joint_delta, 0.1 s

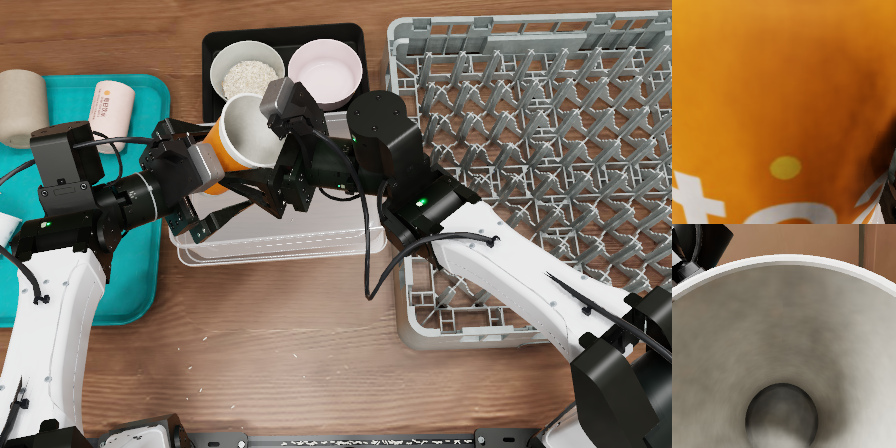R joints 39 98 67 17 -37 3, 339 138 268, 24 95 -21, 94 -28 -20, 79. L joints 10 78 52 -24 58 62, 340 161 220, 50 -78 -39, -87 -42 -26, 92. Camera 33 34 904, 32 0 -95, -1 -100 0

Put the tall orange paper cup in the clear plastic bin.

R493502497493497484497 L553471524420537558501
